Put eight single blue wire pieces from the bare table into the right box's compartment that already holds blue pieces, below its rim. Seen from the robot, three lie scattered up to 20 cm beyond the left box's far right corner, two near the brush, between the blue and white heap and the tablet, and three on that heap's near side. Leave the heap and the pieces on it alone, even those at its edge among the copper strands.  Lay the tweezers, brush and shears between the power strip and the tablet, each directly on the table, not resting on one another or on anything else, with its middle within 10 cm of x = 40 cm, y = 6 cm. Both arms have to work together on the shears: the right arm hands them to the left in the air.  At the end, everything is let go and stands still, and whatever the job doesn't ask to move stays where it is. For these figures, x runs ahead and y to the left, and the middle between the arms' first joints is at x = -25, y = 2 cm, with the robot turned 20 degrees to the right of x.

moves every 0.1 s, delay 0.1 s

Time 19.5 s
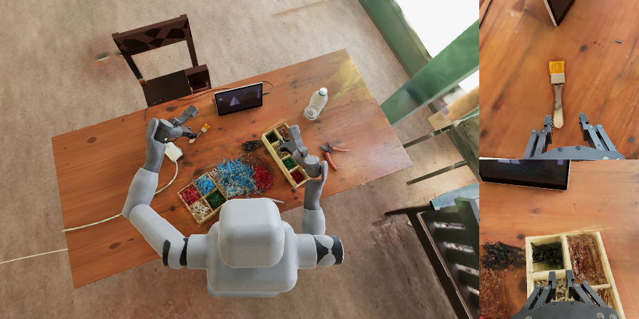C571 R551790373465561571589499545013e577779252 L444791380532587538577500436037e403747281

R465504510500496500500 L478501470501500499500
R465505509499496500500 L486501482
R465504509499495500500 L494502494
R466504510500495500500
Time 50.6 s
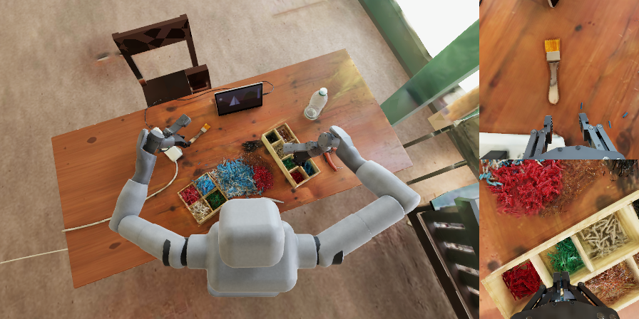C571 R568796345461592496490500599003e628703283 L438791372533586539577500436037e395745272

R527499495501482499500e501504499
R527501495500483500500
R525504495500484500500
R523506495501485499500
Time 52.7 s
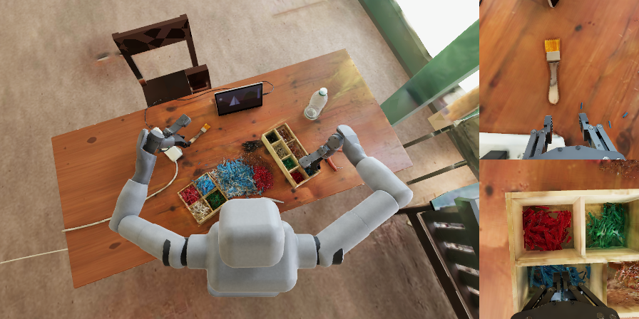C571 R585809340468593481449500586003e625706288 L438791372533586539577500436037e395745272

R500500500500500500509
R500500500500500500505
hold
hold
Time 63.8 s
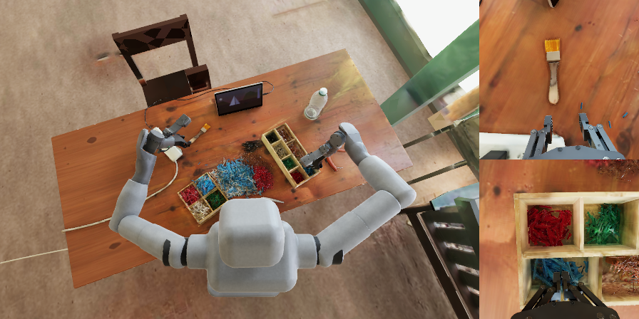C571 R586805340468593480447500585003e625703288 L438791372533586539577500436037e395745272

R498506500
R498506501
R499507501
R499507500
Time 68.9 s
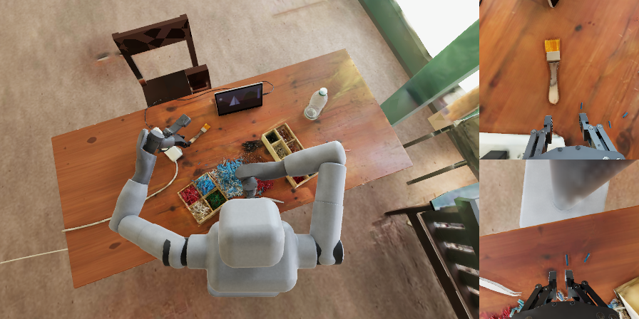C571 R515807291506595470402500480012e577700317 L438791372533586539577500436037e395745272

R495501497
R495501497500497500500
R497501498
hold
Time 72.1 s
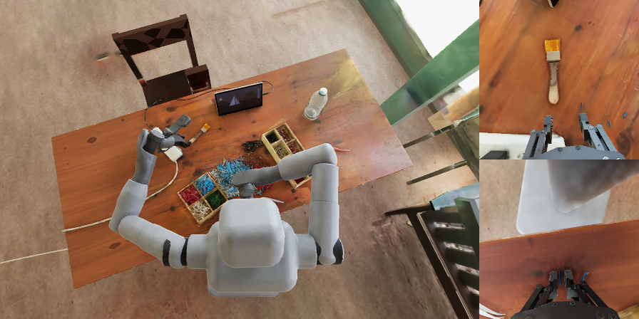C571 R513816287507595470403500476010e573708318 L438791372533586539577500436037e395745272

R501502500501501500495
R502502500500501499495
hold
hold
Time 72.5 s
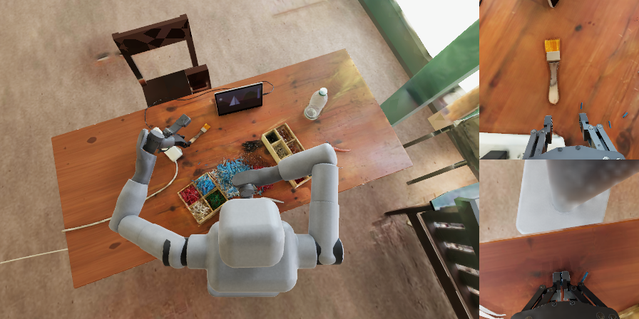C571 R513816287507595470403500477003e574708318 L438791372533586539577500436037e395745272

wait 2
R501500500500500500506
R501500500
R500500499
R500501500
R505490503500502500500
R509479505500504500500
R519469515500509500500
R528466522500514501500
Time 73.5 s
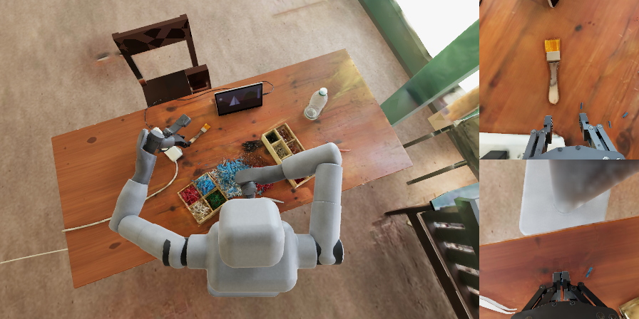C571 R516811288506595469402501482003e579704317 L438791372533586539577500436037e395745272

R531468525500515501500
R530470523500514500500
R528478521501514500500
R527486521501513501500
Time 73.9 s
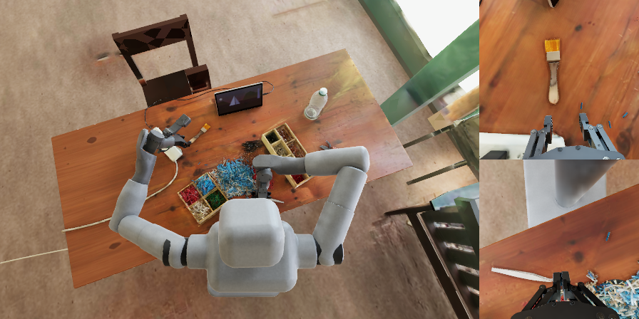C571 R528799298500595467400501502003e596696311 L438791372533586539577500436037e395745272

R528493519499513501500
R528496521499514500500e523493482
R529498521500514500500e521495482
R529498522501514500500
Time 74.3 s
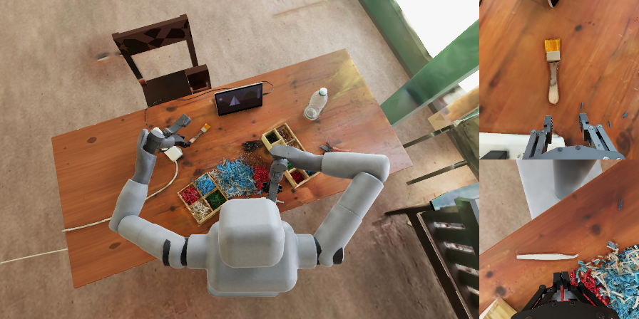C571 R541797307493594467403501524003e608693303 L438791372533586539577500436037e395745272

R529499521500514501500
R528499521499514501500
R529499521500514500500
R529499521500514500500
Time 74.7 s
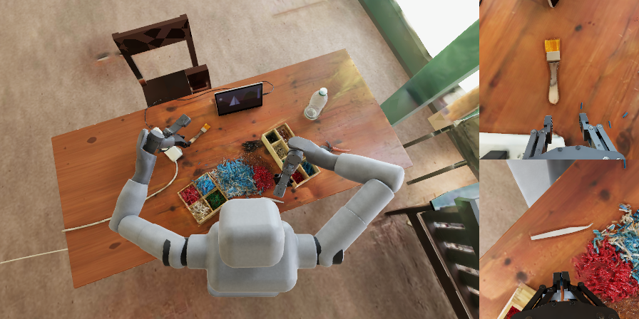C571 R552797316486594469410501543003e616694296 L438791372533586539577500436037e395745272

R529498521500514501500
R529499521500514501500e515508484
R529499521500514501500e513509485
R527499521500514501500
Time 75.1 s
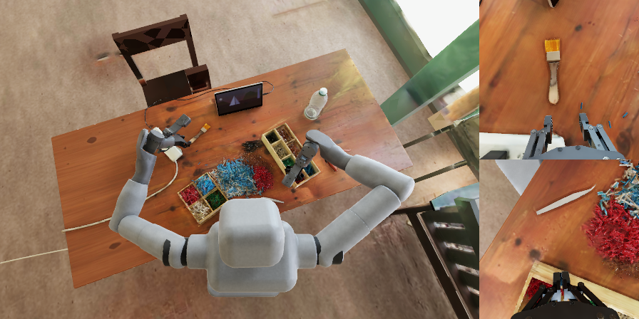C571 R563797323480594471418501558003e621695291 L438791372533586539577500436037e395745272

R528499521500514501500
R529499520500514501500
R530500520500514500500
R529500520500514501500
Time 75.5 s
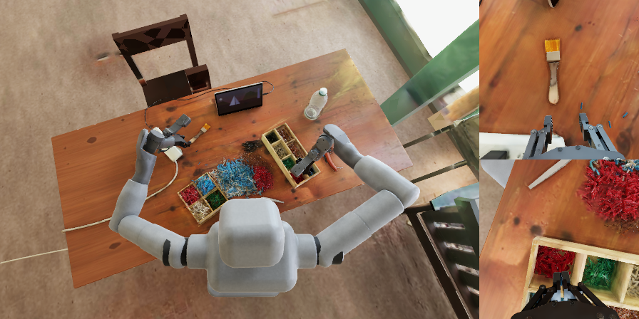C571 R575796333473593476434500575003e625698287 L438791372533586539577500436037e395745272

R526502518500512501500
R525505517500511500500
R517512512500508500500
R511516507500505500500
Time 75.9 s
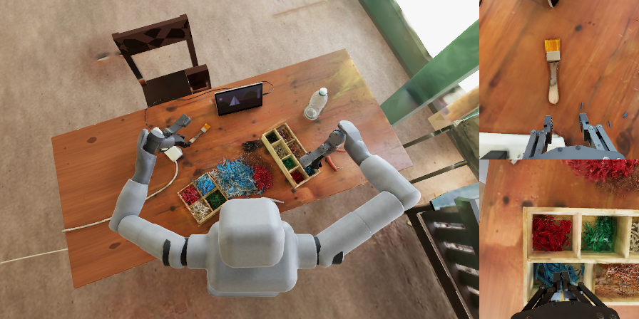C571 R585799340469593480446500584003e625699287 L438791372533586539577500436037e395745272

R504512502
R500510501
R498510501
R499510500
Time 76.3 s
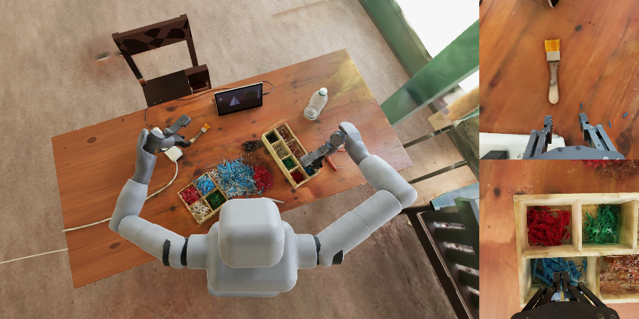C571 R586804341469593481448500585003e625702288 L438791372533586539577500436037e395745272

R499508500e501508500
R498507500500501501500e501508500
R498506500
R499506501
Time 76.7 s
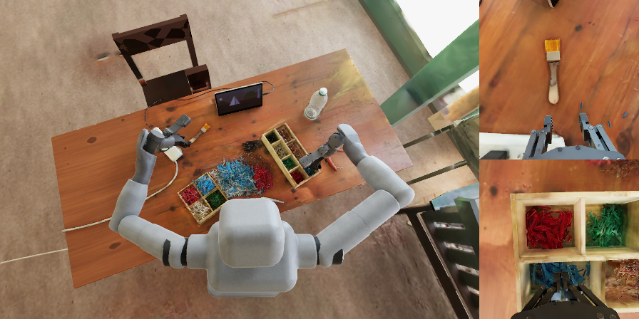C571 R586807340468593480448500585003e624704289 L438791372533586539577500436037e395745272

R498506501
R498504501
hold
hold
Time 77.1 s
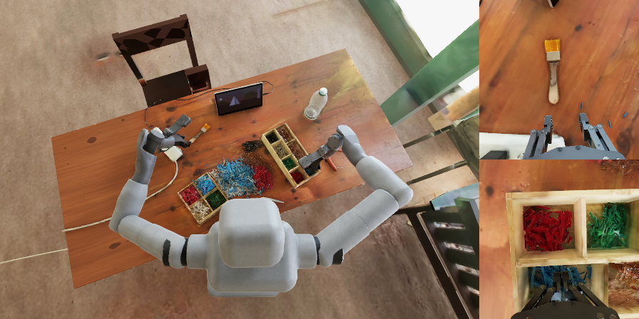C571 R585809340468593480449500586003e624705289 L438791372533586539577500436037e395745272

hold
hold
R500499501500500500514
R500499501500500500509
R500499500500500500505
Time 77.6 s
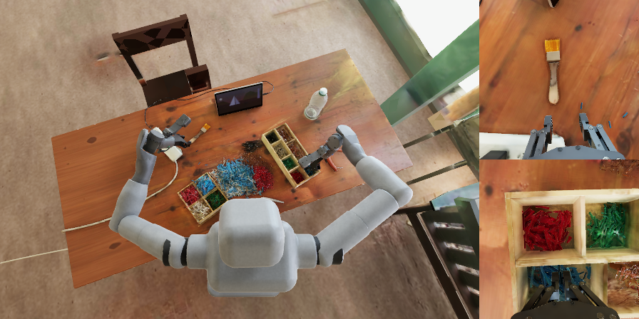C571 R585809340468593481449500586009e624705289 L438791372533586539577500436037e395745272

hold
hold
hold
R498480499
R497459498500499500500
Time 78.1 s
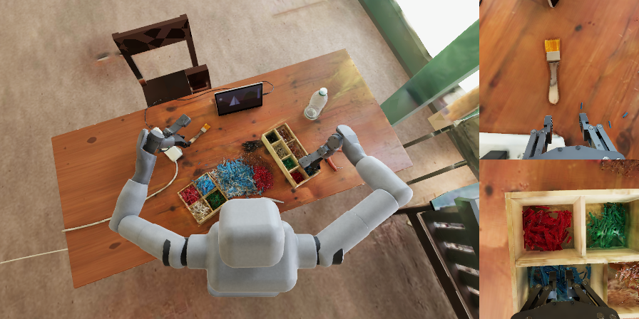C571 R585807339469593479448502586012e625703288 L438791372533586539577500436037e395745272

R493464500
R490479499502498500500
R482491491501495500500
R475494486501494500500
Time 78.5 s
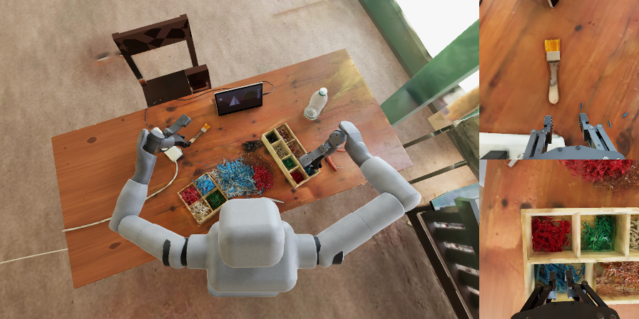C571 R582797338469593480446501584012e626700285 L438791372533586539577500436037e395745272

R470497483501493500500
R470498483501492500500
R469499482500492500500
R468499483500492499500
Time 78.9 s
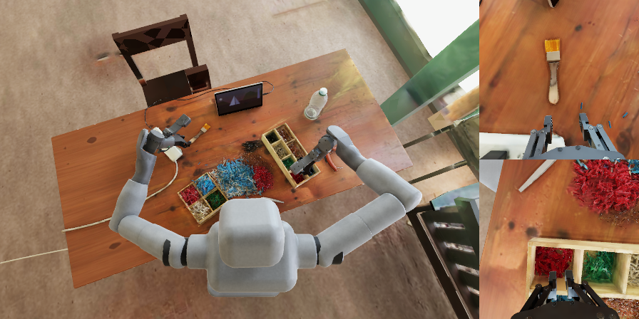C571 R571796331472593477438500579012e626699285 L438791372533586539577500436037e395745272

R469500483501492499500
R469501483501492500500
R469503482501493500500
R469504482501493500500
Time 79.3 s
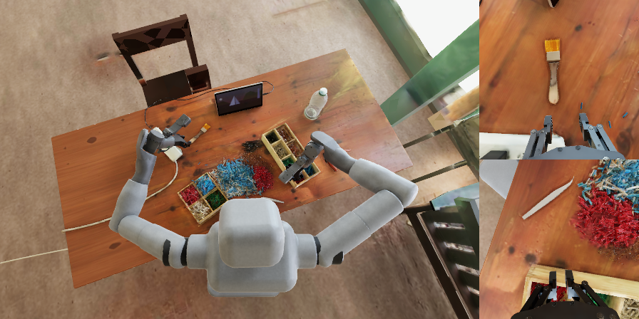C571 R559796323475594476430500572012e624698288 L438791372533586539577500436037e395745272

R469506480500492500500
R470506481500492500500
R470506481500492500500
R470506481500492499500
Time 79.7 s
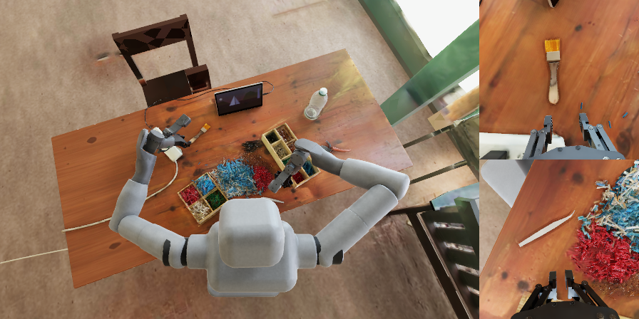C571 R546799314479594474422500563012e618698295 L438791372533586539577500436037e395745272

R469506481500492499500
R469506481501492500500
R470506481501492500500
R470506480500492500500
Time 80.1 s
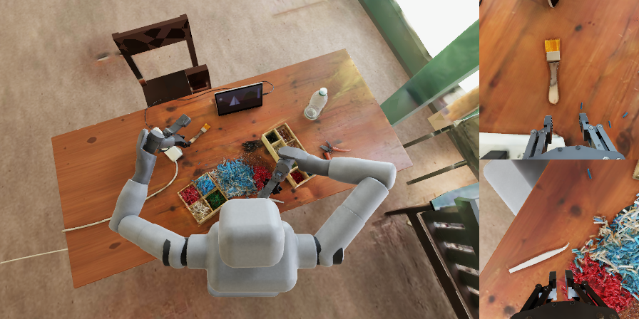C571 R535801307482595473417500555012e612699301 L438791372533586539577500436037e395745272

R469506481500492500500e479512518
R469507481500493500500e478514518
R469507480500493500500
R469506480500492500500
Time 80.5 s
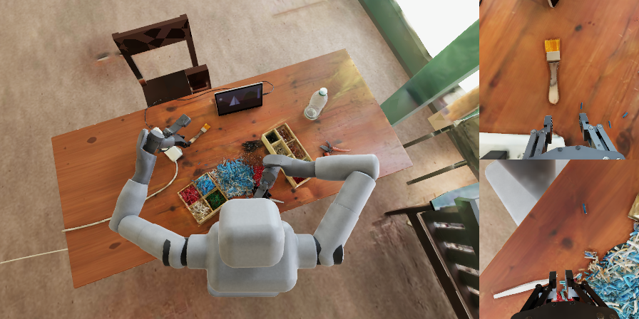C571 R524804300486595472412500547012e603702308 L438791372533586539577500436037e395745272

R481503488500495500500
R484503491500496500500
R481504490501496500500
R480504488501495501500e483512508
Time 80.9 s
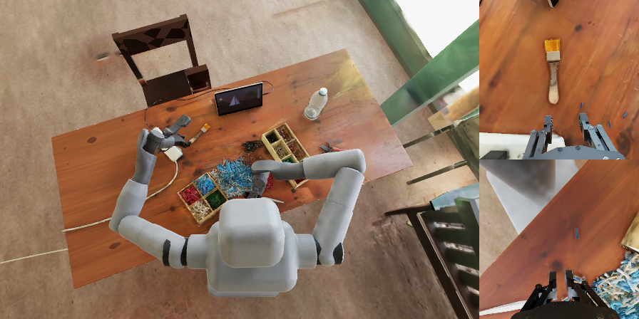C571 R515806294488595471408501540012e594705313 L438791372533586539577500436037e395745272

R489502493e492509504
R491501494
R490502495500498500500
R489502494
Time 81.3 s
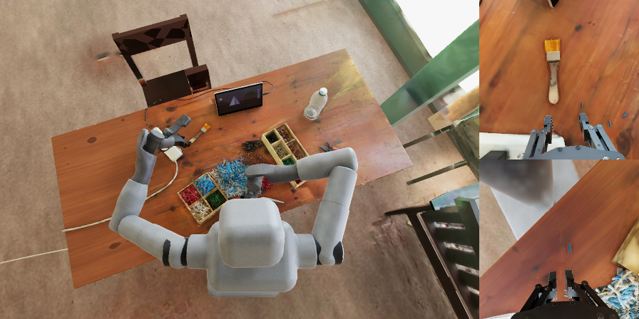C571 R510807290489595471406500535012e589707315 L438791372533586539577500436037e395745272

R492502496500498500500
R493501497
R493501497
R493501496500499500500
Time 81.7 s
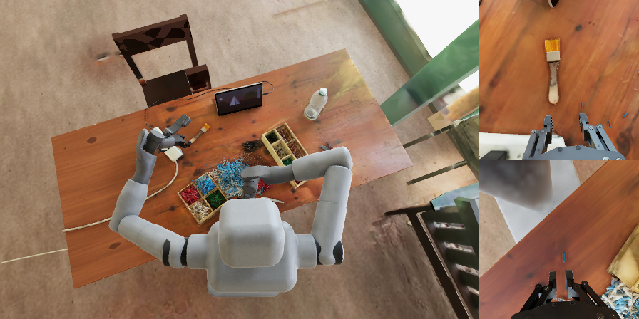C571 R508807289490595471406500533012e586708316 L438791372533586539577500436037e395745272

R493501496500498500500
R495501497
R498500499
hold
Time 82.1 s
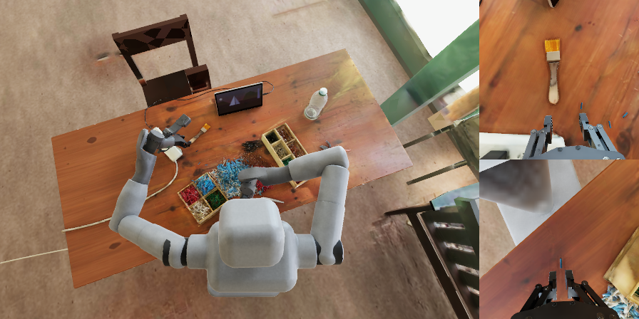C571 R506807288490595471405500532012e583709316 L438791372533586539577500436037e395745272

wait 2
R498507498
R497513496
R498514494
R499508496
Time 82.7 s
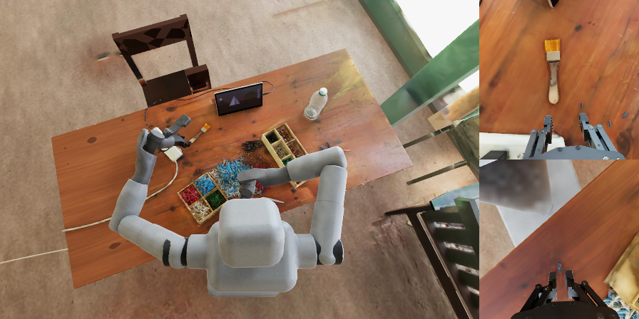C571 R505810287490595471405500532012e582711317 L438791372533586539577500436037e395745272

R499507498
R499507499
R500508498
R500508499
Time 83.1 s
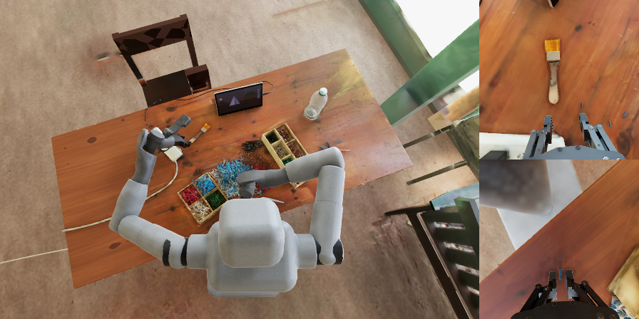C571 R505813286490595471405500532012e581713317 L438791372533586539577500436037e395745272

R500508499
R499507499
R499505499
R500503499
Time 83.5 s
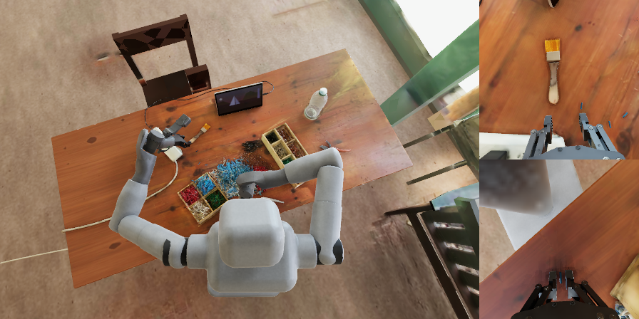C571 R504816286490595471405500532011e580714317 L438791372533586539577500436037e395745272

R500502499
R500502499
R500502499
R500502499
R500502499
R500502499
R500502499
R500502499
R500502499
R500502499
R500502499
R500502499
R500502499500499500495
R500502499500499500495
R501502499500499500495
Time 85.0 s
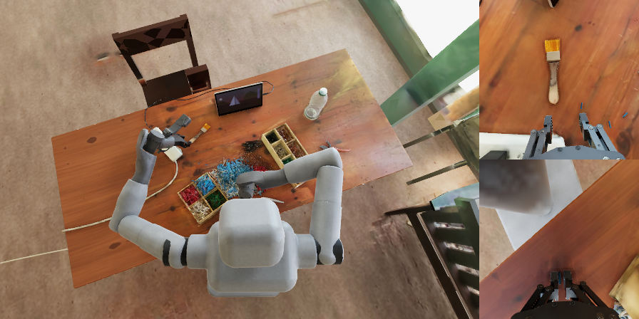C571 R504816286490595471405500531004e580714317 L438791372533586539577500436037e395745272

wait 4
R500501499500500500506
hold
hold
hold
R505491502500501500500
R509480505500502500500
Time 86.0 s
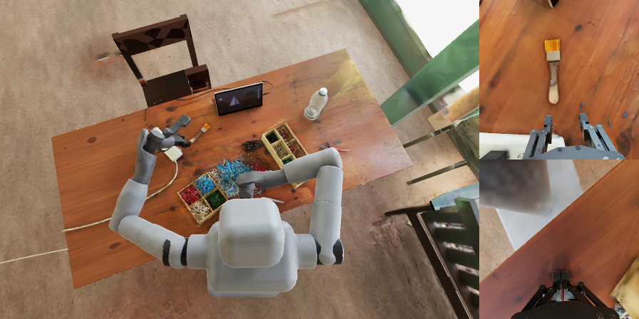C571 R505815285490595471405500531003e583712316 L438791372533586539577500436037e395745272

R520471514500506500500
R529467521500508500500
R533468523500508501500
R531470523500508501500e542483478
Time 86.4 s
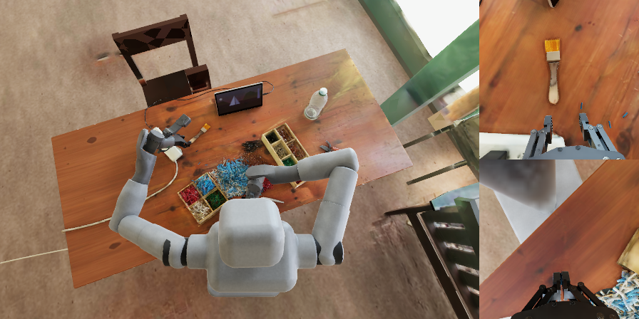C571 R515803292488595471408500540003e595706312 L438791372533586539577500436037e395745272

R529478521500508500500
R526484520500507501500
R527490518500507501500
R529495519500508500500
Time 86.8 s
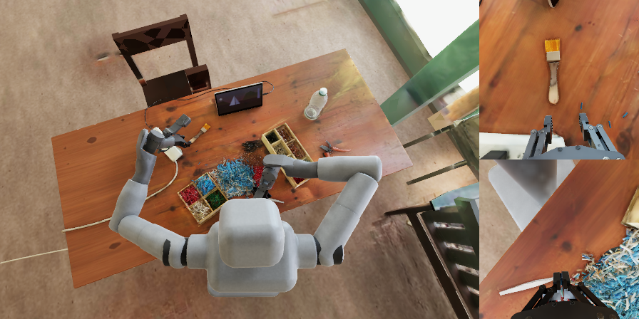C571 R527797300484595472413500549003e608701304 L438791372533586539577500436037e395745272

R530498519499508500500
R530499520500508500500
R531500520500508500500
R530499520500507501500
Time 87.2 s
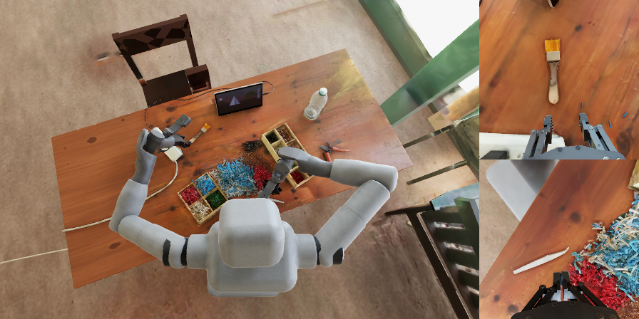C571 R537796307481594472418500557003e616701298 L438791372533586539577500436037e395745272

R530499521500507500500
R530499520500508500500
R530499520500508500500
R531499519499508500500e508495488
